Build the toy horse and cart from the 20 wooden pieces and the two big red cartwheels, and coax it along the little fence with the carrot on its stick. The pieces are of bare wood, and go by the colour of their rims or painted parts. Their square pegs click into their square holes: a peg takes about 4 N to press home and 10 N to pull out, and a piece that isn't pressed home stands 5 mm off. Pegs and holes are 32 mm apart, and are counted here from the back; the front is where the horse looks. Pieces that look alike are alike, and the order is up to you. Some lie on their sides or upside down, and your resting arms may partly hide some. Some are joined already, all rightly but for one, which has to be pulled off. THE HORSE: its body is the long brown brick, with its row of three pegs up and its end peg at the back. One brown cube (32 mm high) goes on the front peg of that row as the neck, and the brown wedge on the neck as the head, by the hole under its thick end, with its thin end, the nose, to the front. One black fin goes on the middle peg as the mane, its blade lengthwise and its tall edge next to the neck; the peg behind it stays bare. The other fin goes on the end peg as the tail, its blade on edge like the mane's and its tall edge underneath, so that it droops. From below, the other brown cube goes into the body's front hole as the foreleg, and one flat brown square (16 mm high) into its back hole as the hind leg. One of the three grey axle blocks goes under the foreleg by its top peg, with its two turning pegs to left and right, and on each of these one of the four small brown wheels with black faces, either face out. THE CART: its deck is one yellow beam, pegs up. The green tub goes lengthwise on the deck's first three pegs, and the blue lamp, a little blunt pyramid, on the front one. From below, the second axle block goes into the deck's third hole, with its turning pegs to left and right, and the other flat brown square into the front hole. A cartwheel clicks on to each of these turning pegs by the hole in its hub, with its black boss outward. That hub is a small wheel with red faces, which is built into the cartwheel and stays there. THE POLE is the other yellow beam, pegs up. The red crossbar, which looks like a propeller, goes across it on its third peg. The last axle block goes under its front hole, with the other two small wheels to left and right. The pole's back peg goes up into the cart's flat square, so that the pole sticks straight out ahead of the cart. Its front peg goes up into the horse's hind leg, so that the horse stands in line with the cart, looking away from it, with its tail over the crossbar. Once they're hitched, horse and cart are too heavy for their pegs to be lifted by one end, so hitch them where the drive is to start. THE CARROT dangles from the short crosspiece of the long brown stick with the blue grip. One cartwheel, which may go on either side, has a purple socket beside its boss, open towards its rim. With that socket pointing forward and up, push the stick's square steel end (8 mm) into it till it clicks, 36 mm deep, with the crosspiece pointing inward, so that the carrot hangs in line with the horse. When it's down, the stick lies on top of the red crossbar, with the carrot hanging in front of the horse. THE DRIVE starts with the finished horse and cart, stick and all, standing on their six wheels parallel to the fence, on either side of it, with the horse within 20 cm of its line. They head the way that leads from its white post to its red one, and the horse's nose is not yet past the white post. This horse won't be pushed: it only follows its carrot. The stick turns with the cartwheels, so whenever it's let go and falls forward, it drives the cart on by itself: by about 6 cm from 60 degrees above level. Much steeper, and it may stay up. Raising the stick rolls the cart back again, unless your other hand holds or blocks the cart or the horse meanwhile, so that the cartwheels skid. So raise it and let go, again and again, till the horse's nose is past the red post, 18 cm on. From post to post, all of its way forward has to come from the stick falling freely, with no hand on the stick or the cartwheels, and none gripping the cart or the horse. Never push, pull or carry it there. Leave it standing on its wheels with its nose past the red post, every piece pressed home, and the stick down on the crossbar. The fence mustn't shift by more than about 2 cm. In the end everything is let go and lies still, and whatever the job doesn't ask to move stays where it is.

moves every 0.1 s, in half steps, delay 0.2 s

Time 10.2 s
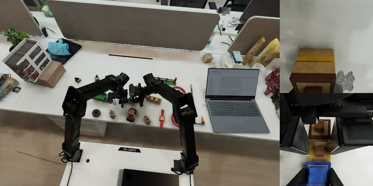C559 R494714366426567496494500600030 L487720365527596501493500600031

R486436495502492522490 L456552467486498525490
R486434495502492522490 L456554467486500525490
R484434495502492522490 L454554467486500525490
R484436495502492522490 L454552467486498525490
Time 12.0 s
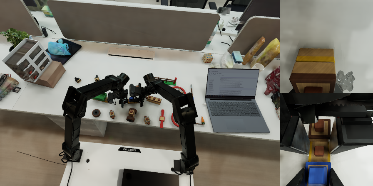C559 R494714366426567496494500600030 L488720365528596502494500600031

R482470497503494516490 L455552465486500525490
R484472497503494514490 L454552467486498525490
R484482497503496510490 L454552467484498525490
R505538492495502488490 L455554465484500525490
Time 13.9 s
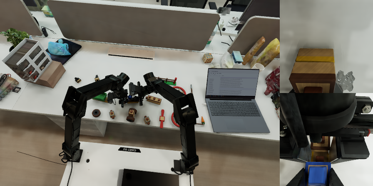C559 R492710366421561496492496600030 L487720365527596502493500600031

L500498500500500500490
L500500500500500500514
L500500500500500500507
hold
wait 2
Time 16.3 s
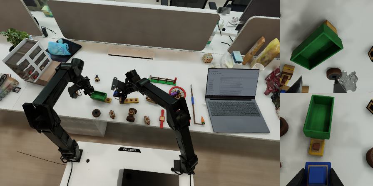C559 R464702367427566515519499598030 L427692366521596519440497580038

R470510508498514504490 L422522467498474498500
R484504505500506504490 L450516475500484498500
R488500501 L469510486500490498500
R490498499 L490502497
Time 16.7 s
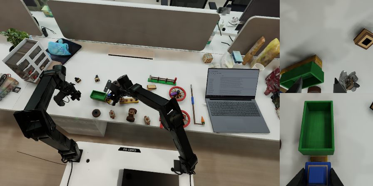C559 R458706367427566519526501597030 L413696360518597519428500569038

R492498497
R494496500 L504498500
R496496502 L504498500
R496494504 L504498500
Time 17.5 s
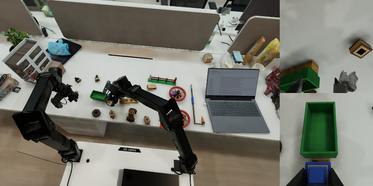C559 R457706366426565519526501597030 L411696360518596520427500568038

R498496502
R498496502
R500496502
hold
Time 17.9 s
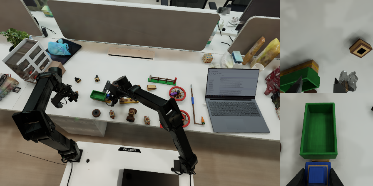C559 R457706366426565519526501597030 L411696360518596519427500568038

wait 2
R497506510502500498490
R493514521502500496490
R495522510
R500526496498498494490
R497516492
R495514490
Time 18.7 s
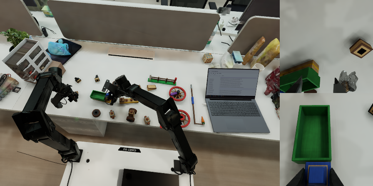C559 R456707369427565521527499596030 L411696360518596520427500568038

R497512492
R500512494
R500510498
R500510498
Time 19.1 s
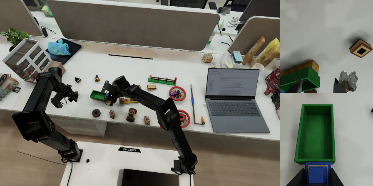C559 R455708368427566520526499597030 L411696360518596520427500568038

R500510498
R500508498
R500506498
R500504498
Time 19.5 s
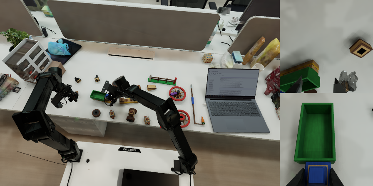C559 R455709368427566520526499597030 L411696360518596520427500568038

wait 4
R502506496
R499510492498498500490
R500508496
R498504498
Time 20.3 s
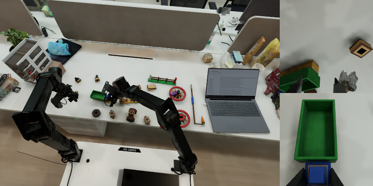C559 R455710367428567519525500597030 L411696360518596520427500568038

R498504498
R498504500
hold
R498500500
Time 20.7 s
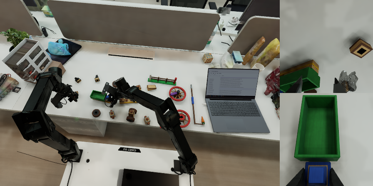C559 R455711367428567519525500597030 L411696360518596520427500568038

R498502500
hold
R500504500
R500506500
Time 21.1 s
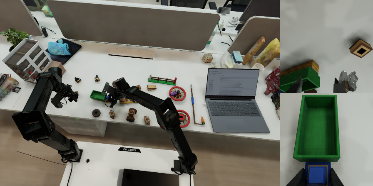C559 R455712367428566519525500597030 L411696360518596520427500568038

R502508502
R504508506
R502506502
R498506496
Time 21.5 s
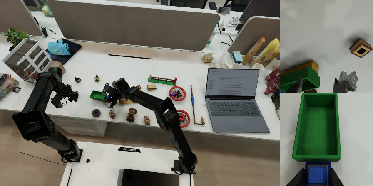C559 R455713367428566518525500597030 L411696360518596520427500568038

R507530491496502494490
R519552489491504487490
R529568482487504481490
R538580475482506475490
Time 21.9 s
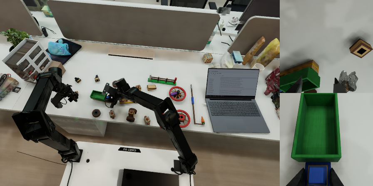C559 R455714367427566519525500597030 L411696360518596520427500568038

R536572475482506477490
R535570478482504477490
R535572478482504477490
R535570478482506477490
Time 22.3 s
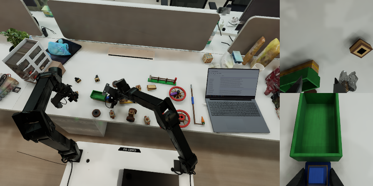C559 R455715367427566518524500597030 L411696360518596520427500568038

R535570478484506477490
R535570478484506477490
R535570478484506477490
R535570478484506477490
R535570478484506477490
R535570478484506477490
R515530489493504490490
R496490500502500502490
R496494498500500500515
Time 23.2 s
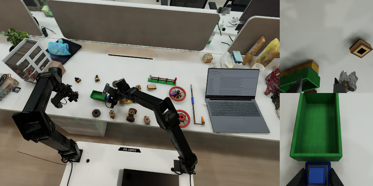C559 R455715367427566518524500597030 L411696360518596520427500568038

R500500498498502498515
R500500498498502500513
hold
hold
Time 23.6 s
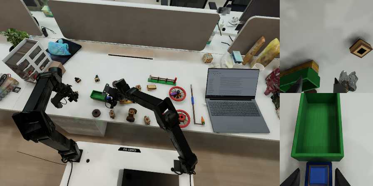C559 R455715367427566518524500597044 L411696360518596520427500568038

hold
hold
R510488499
R522478496
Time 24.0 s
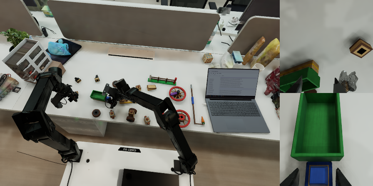C559 R455715366428567518525501597044 L411696360518596520427500568038

R534466496500504500500
R538458497498506498500
R552458496490518495508
R568458495483528491508
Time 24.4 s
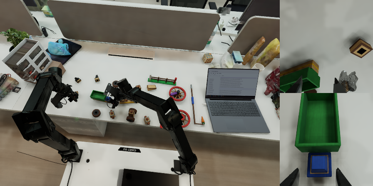C559 R461710366429567520528502596046 L411696360518596520427500568038

R592456490475542490505
R611458484471552486500
R621466476469558484500
R624476469469560484500
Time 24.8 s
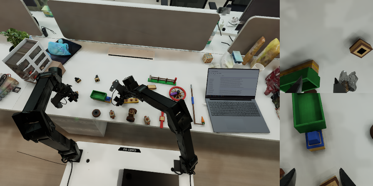C559 R476702364438574526549510586052 L411696360518596520427500568038

R626492461471560484500
R627500457473560484500
R623510453475560484500
R623516449477560484500
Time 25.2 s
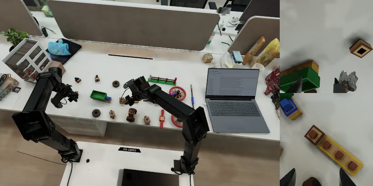C559 R499698357458585532579517559052 L411696360518596520427500568038

R621526446479558483500
R618530444479558483500
R614534440481556483500
R612538436483556481500
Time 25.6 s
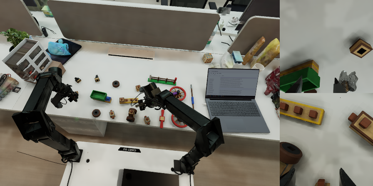C559 R521702347479592532596514524052 L411696360518596520427500568038

R598536441487550481500
R584534446489544483500
R560524462493530486500
R540516475495520490500
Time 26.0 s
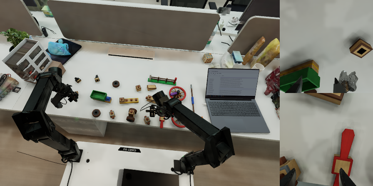C559 R539709336498596527600504492052 L411696360518596520427500568038

R523508488498510494500
R514504493498504496500
R510502497
R508502495
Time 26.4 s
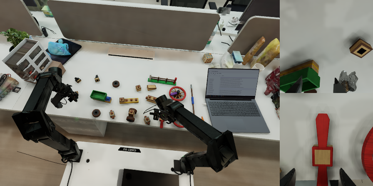C559 R543711333503597526599501485052 L411696360518596520427500568038

R508502495
R508502495
R506500498
R504500498
hold
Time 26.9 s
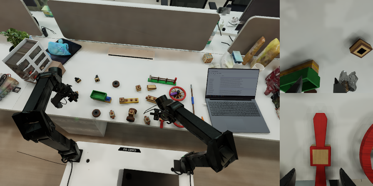C559 R544711332504597525599500484052 L411696360518596520427500568038

hold
hold
R500512504
R498524506
R499536510
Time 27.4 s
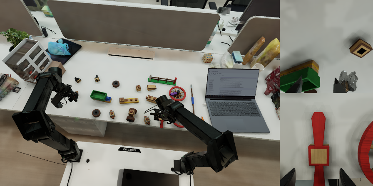C559 R544711332504597525599500484052 L411696360518596520427500568038

R499540514
R497532512
R497524510
R497516508
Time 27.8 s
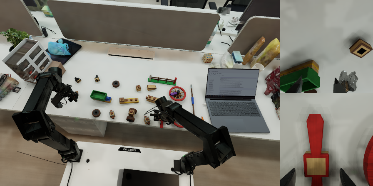C559 R545719334505597524599499483052 L411696360518596520427500568038

R496512506
R498504502
hold
R498502500500500500460
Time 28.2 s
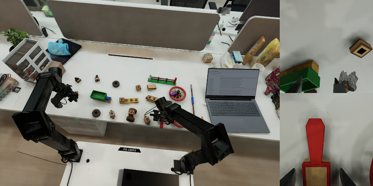C559 R545720335505597525599500483052 L411696360518596520427500568038

R498502500500500500460
R498500500500500500461
R498500500500500500469
R498500500500500500469
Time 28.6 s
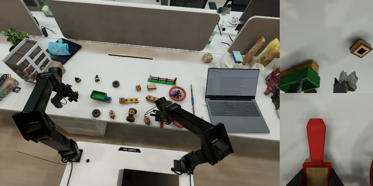C559 R545720335505597525599500483031 L411696360518596520427500568038

R498500500500500500469
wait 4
R500488500
R500474500
R492464507
R485462515502498502490
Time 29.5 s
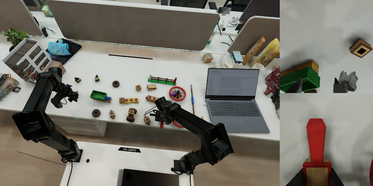C559 R544718335505597525599499484031 L411696360518596520427500568038

R468452532502496502490
R453444545502494502490
R434436559502492502490
R424436563502490502490
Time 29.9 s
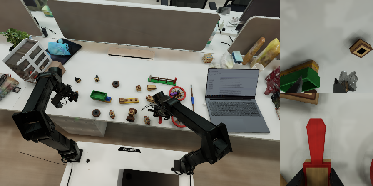C559 R538709342502596528599501486031 L411696360518596520427500568038

R412448564500488500490
R406460561500488498490
R400490555498488498490
R399510553496488496490
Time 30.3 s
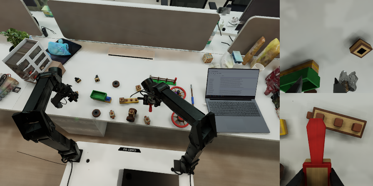C559 R517698358498596530600503496031 L411696360518596520427500568038

R409534544494490496490
R418548534494490494490
R443542520496494496490
R465534512
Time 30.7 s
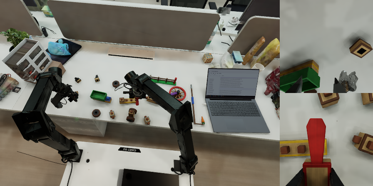C559 R499705366499597526600500503031 L411696360518596520427500568038

R487516509
R498510506
R498506502
R496506498502498500490
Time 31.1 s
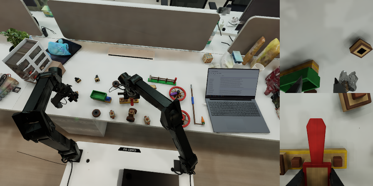C559 R496709367499597525600500504031 L411696360518596520427500568038

R496504498
R496502496
hold
hold
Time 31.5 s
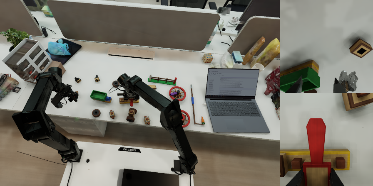C559 R495711367499597525600500505031 L411696360518596520427500568038

R500496502
R502496502
R500496502
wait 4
R500502502498498500490
R502508502
R502512500
R500516498
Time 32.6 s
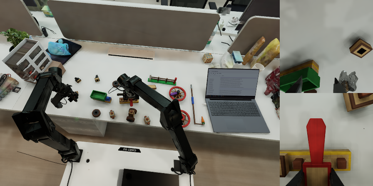C559 R495710367499596526600500505031 L411696360518596520427500568038

R500516498
R500516496
R500514498
R500512498
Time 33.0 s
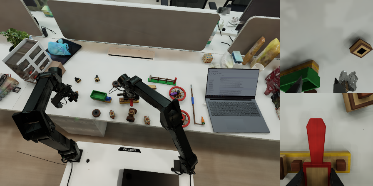C559 R495712367499597526600500505031 L411696360518596520427500568038

R500512498
R500514498
R500514498
R500516498
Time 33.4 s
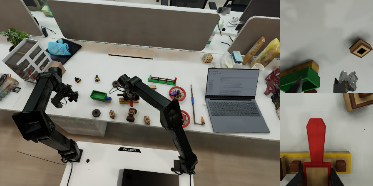C559 R495712367499596526600500505031 L411696360518596520427500568038

R502516500
R502516500
R498518496
R494518494
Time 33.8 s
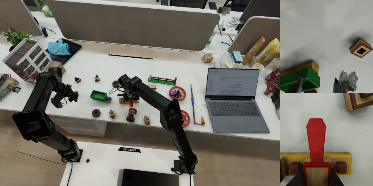C559 R495713368499596526600500505031 L411696360518596520427500568038

R499528490494498498490
R507540485490498495490
R509546479486498495490
R512554473483498493490
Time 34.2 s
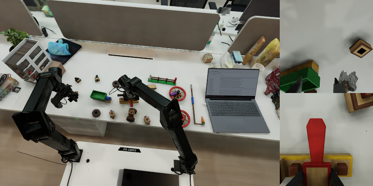C559 R495713368499596527600500505031 L411696360518596520427500568038

R512552475483498493490
R512550475483498491490
R512550475483498491490
R512552475483498493490
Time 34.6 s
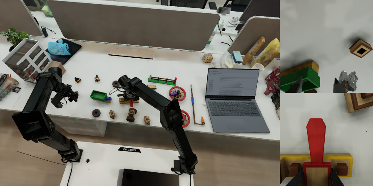C559 R495713368499596527600500506031 L411696360518596520427500568038

R512552475483498493490
R512550475483498493490
R512550475483498493490
R512552475483500493490
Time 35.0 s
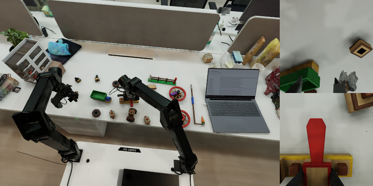C559 R495713367499596526600500506031 L411696360518596520427500568038

R512550475483500493490
R512550475483500493490
R509520487490500497490
R504488500496500500490
R506484500
R506480502
R506482500
R504482500498500498490
R506496500
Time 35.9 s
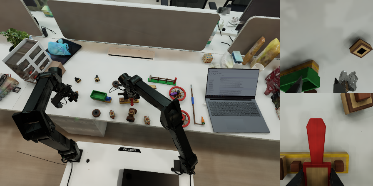C559 R496709368499597526600500505031 L411696360518596520427500568038

R508512497496502498490
R504518496
R498518494498500500490
R493518492
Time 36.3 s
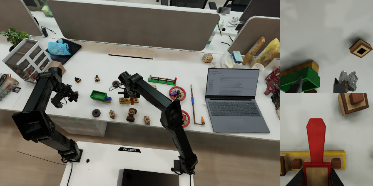C559 R496708368499597526600500505031 L411696360518596520427500568038

R492512495
R494504496
R498504498
R498506498
